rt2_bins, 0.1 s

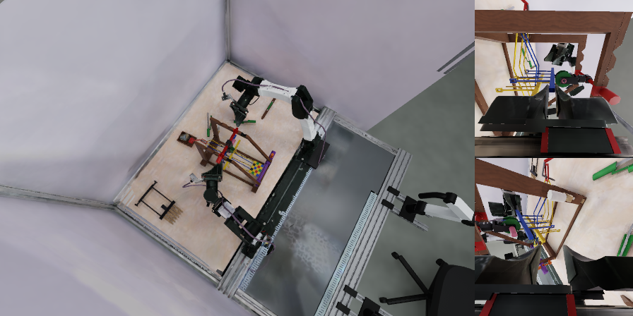R 409 -149 171, 12 85 -50, 31 -52 -80, 49. L 359 97 186, 55 -83 1, -1 0 100, 12. Camera 128 300 1298, 15 -24 -96, -84 -54 1

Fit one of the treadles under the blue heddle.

0 128 128 128 128 128 128 111 128 128 127 128 128 128 255
